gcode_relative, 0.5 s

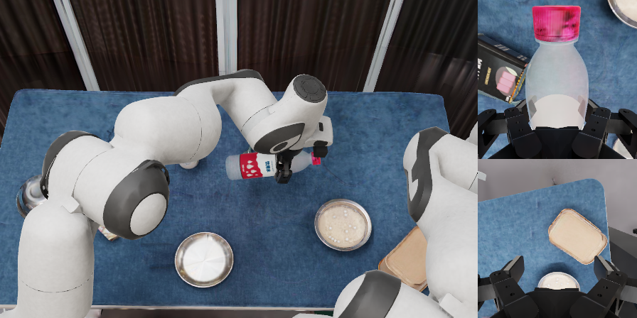R 328 -496 241, 0 0 -100, -98 18 0, 85. L 495 -148 110, 4 13 -99, -100 -2 -4, 54. Camera -204 -56 1359, 50 0 -87, 0 -100 0

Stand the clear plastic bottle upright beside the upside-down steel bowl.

T2 G91 G1 X2.5 Y78.3 Z43.1 A-13.5 B-1.1 C2.3 S14.6
